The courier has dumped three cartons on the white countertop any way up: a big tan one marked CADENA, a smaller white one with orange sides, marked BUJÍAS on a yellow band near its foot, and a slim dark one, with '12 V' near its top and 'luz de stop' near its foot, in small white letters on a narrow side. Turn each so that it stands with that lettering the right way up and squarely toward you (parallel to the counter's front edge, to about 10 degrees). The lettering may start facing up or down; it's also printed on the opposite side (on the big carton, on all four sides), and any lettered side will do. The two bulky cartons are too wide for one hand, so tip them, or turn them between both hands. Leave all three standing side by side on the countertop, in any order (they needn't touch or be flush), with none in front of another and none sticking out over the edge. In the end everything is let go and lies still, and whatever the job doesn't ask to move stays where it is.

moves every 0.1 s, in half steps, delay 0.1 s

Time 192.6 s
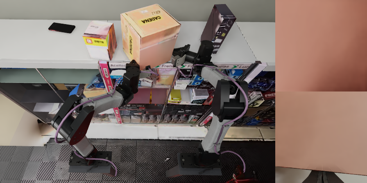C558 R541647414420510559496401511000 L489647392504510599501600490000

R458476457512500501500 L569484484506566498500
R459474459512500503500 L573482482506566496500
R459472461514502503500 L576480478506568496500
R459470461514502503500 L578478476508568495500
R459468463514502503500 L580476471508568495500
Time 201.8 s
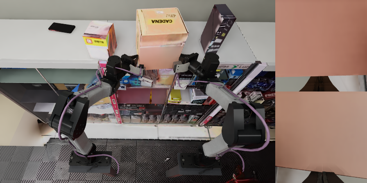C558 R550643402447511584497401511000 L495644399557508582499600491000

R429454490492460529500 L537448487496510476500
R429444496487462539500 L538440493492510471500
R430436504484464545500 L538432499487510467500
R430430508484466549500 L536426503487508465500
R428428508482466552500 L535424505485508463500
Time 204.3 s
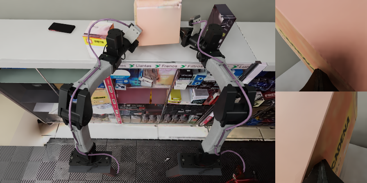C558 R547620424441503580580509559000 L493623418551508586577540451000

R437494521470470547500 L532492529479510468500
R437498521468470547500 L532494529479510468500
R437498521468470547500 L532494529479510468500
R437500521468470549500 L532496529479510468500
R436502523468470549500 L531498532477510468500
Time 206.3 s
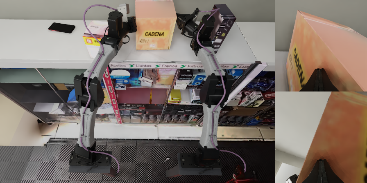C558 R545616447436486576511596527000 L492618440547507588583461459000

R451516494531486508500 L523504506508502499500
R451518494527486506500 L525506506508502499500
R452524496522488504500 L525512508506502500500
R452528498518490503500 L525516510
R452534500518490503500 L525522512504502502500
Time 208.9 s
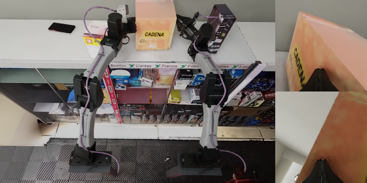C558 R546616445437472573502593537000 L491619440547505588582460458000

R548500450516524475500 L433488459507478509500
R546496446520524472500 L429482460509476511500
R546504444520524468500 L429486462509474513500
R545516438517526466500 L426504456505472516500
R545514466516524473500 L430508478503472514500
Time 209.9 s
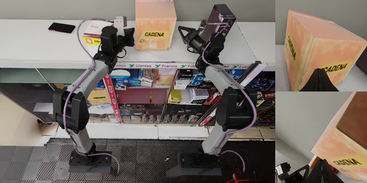C558 R545611412436482574534580550000 L490615412551502586582468452000

R485556517522528454500 L403500496500452520500
R473566532524530452500 L394506503498450522500
R471568544526532450500 L378518508494452525500
R476568550526534450500 L368530511490456529500
R478570554526536450500 L356538508489460533500
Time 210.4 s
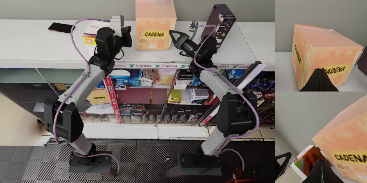C558 R531613408433484572553558562000 L484608405544498590587476457000

R479576558526536450500 L344540507491462535500
R477582562526534450500 L344544503491470537500
R479586566524534450500 L350546500491476539500
R497576564517532461500 L378546506491480533500
R499566562517532463500 L382550506491484533500
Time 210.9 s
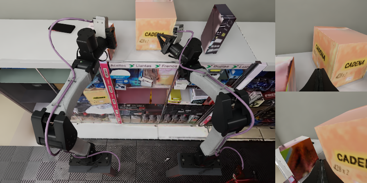C558 R518619408433487573568530567000 L464607401538501592592491462000

R495558561521532462500 L380554504491486533500
R497554560517530466500 L382554508490484529500
R489560559517528463500 L378552504492486531500
R489562561519528460500 L378550502495492535500
R495560561517528465500 L384550503492490531500
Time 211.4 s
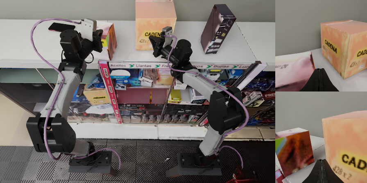C558 R510621409434489574573510567000 L452609400543503590590504457000

R489564561517528463500 L380554506495492533500
R485568561519528460500 L384560505495496535500
R493562561515526465500 L390558509494492529500
R487566561519526462500 L385568517494494531500
R481568562521528458500 L383578521495498533500
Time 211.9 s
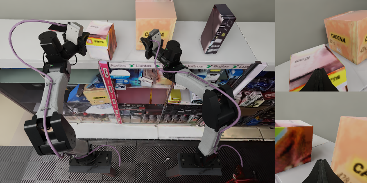C558 R499625409433490574574485565000 L437611397550505587584523451000

R491564561517526465500 L392572525492494527500
R483570560517526461500 L390568527496494530500
R481572562521526456500 L396564526501500534500
R471574565524528452500 L388572533505502540500
R461582561526526448500 L385588539505502540500
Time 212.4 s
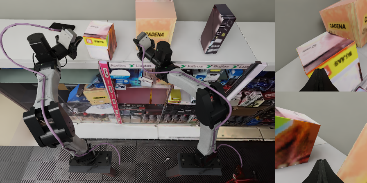C558 R490627410434491574571463560000 L427617399557509582573539444000

R459586562526526446500 L404602548503502540500
R463586565528526446500 L416604551505502540500
R467584567528526446500 L432606558505500538500
R471584567526526448500 L441608561505498536500
R487580565519526456500 L444594553500492528500
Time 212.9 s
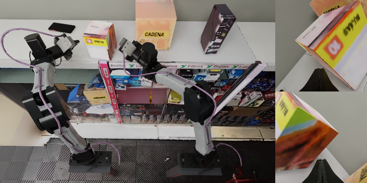C558 R474631411433493574559435548000 L420629407566513574554560441000

R495578563515526463500 L452586550498488524500
R503576562511524467500 L462578545496488522500
R505574562510524471500 L464574545494486521500
R507576560506522473500 L459576543491484517500
R511576557504522476500 L453578540487480513500
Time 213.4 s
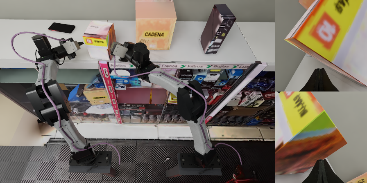C558 R467633413433494574548421538000 L422636413570515570541572444000

R517574557500522480500 L447572536485478509500
R519572557501522482500 L445566535485476509500
R521570557501522484500 L445562535485476509500
R519570557501520484500 L445564535485476509500
R517572557499520484500 L447568536483476509500
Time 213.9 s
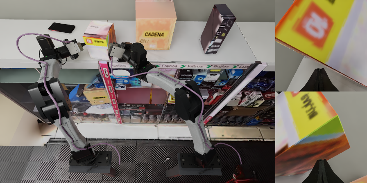C558 R464634413434495575544417534000 L423638416571516568537575445000

R516572555499520484500 L447572536483474509500
R520570555499520486500 L442570533483474507500
R524570554497520488500 L440564529481474508500
R526570554497520490500 L438562527480472506500
R526568554495520490500 L438560525480472506500
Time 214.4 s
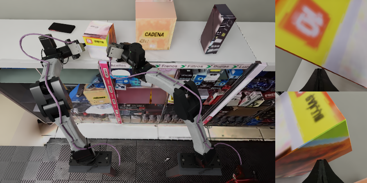C558 R463635413433496575541415532000 L424640417572516568534576445000

R526568554495520490500 L440560523480472506500
R524564546495518492500 L440560523480474504500
R523550536496514494500 L447554520482476503500
R520524524498510498500 L453542516484478503500
R511502511 L463524509490482503500
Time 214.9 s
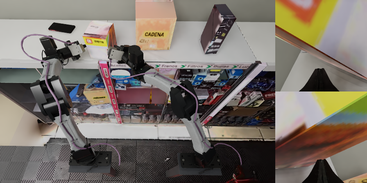C558 R465644419439501579540414531000 L421646419568521570537574443000

R502492500 L478508506496490504500
R496492494 L492500505
R494492495 L498496502
R496492494
R496492496
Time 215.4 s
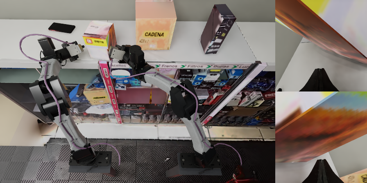C558 R466644420441501581540414530000 L417648420563524574539572443000

R498492498
R498494498
R498494498
R498494498
R498496498
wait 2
R496498496500496500500 L506500498
R493500493 L508498497500504498500
R483504483500490500500 L516496495500508496500
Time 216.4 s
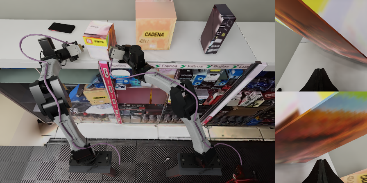C558 R466644420440500580540414530000 L417648420563524574539572443000

R476508474500486500500 L521496492500512494500
R467510467498482500500 L529496492500514494500
R463516465498480498500 L531496489500514494500
R467522467496482496500 L531494489500514494500
R472522472496486496500 L531494491500512494500
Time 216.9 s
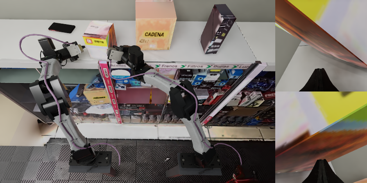C558 R462643417434498575539414532000 L419647419566523571538572442000

R476522478496490496500 L533494491500512496500
R478524482496492496500 L533496491500510496500
R479522484496492498500 L531494491500510496500
R477522484498492498500 L529494492500508496500
R473520484498492498500 L529494490500508496500
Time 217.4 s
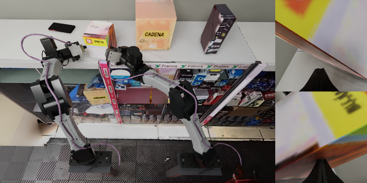C558 R459643414431498573537414534000 L422647419570521568537571440000

R473520484498492498500 L525496490500506498500
R475522484498492498500 L521496490
R477522484496492498500 L517496491
R477522486496492496500 L515496491
R479522486496492496500 L515496491
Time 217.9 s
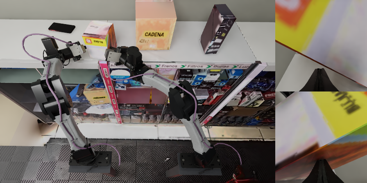C558 R459642414431498572537414534000 L424647419571521567536571440000

R479522486496492498500 L513494491
R481522487496494496500 L511490493
R481520487496494498500 L511488493
R483520489498494498500 L511486493
R483520489496494496500 L509488493
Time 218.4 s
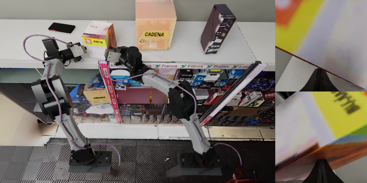C558 R458642414430498572537414534000 L424648418571521567536571439000

R485520489496494496500 L510488495
R485520489496494496500 L510488495
R485520489496494496500 L510488495
R485520489496494496500 L510488495
R485520489496494496500 L510490495
R485514489496494496500 L510488495
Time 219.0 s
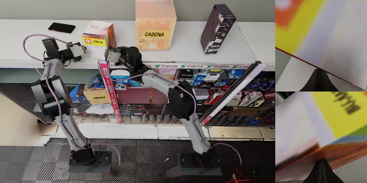C558 R458642414430497572538414533000 L424648418570522568537570439000

R487508489496494496500 L512488495
R491496489492494499500 L516482495498504494500
R495482486488496501500 L521478492495504492500
R507472483481496508500 L531468487487502485500
R516462481475498514500 L541460483480502478500
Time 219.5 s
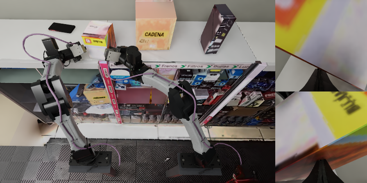C558 R458642414430499572538415536000 L424647418570523568539568438000

R530452475470500523500 L552452478474502472500
R540446471468502527500 L562448477469502468500
R543446466466502531500 L566454477465500467500
R541442463469502533500 L566464479463498465500
R539442461471500536500 L565478481461496463500
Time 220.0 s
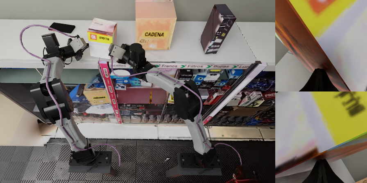C558 R465640414433504575550428549000 L430639414571522567551549429000

R539436459473500538500 L563488481459496463500
R525432462484498531500 L548498492470498472500
R523422462489498533500 L542500497472496476500
R521414462493498535500 L538506497472496478500
R523412460495498535500 L538508497472496478500
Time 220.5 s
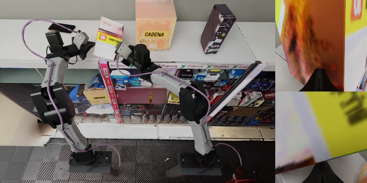C558 R472645412437512576562449560000 L439634409573522565561522424000

R523402464499498534500 L536510499474496480500
R521394464505498534500 L530514502476496482500
R519388466507498534500 L524520502479496484500
R519382466509498533500 L520522504479494486500
R520376470513498533500 L519524507479494488500
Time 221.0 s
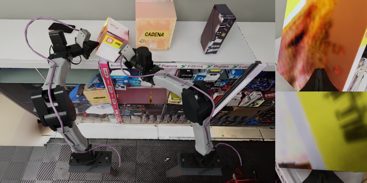C558 R475648410438517576567461563000 L444632407574521564564507423000

R522376470513500533500 L519526507479494488500
R518376474516498529500 L513530509483496491500
R514374477520498526500 L507532511488496495500
R512372479524498522500 L505534514490498497500
R512372479526498522500 L505534514492498499500
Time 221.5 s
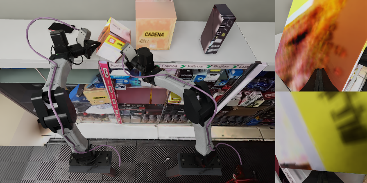C558 R476649409438518576570469564000 L446631406574521564565498424000

R512372479526498520500 L505532514494498500500
R512372479526498520500 L505534514
R511374481526498520500 L503532512494498500500
R507386481526496518500 L503534512492498501500
R501406484521496516500 L503534512492500501500
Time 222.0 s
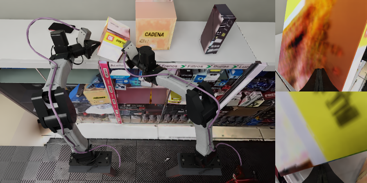C558 R479641408439513578572469562000 L446632406574521565566498425000

R491432485519494513500 L505530510494500500500
R487462487511494507500 L507528509
R485486489506494504500 L507524509
R485502489 L505516512
R485506489500494498500 L503514512
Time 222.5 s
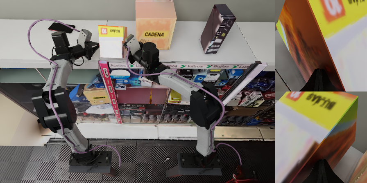C558 R480631408438503579574469559000 L446634406573522564567495426000

R485508491 L503514512
R487506491 L505512510
R487506493 L505512510
R487508493 L505512510
R488508497496496502500 L505512514496502496500
R488510503494496504500 L505512518492502495500
R487512517489500511500 L508510525483498485500
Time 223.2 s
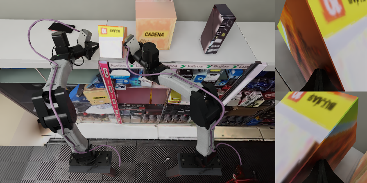C558 R480631408438503578574469560000 L446634406573522565567495426000

R488514531483502517500 L509510535474496478500
R488518547478504524500 L510514545466496471500
R491532557474506526500 L512518551459496465500
R493548563470508525500 L514524555455496464500
R495558565466508525500 L516530555453496462500
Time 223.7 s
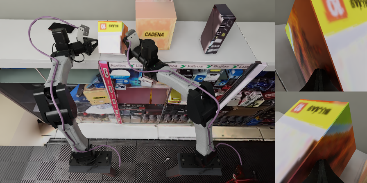C558 R478627412439498579578484560000 L445632412573521565568475431000

R497564564464510525500 L516534555451496460500
R495572563462510523500 L516538555449496460500
R497578560462510521500 L516542553448496458500
R497584558463510517500 L518544551449498460500
R498586546469508509500 L519542535459500469500
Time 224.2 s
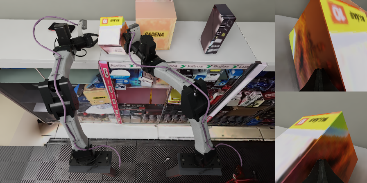C558 R478626421442494581581507558000 L445633421574519565563445445000

R498590544470510502500 L519542533460500471500
R495592541472510500500 L518540527462500471500
R495592543474510498500 L518538529464502473500
R495594541474510496500 L518538527466502475500
R497596540474510496500 L520534526468502476500
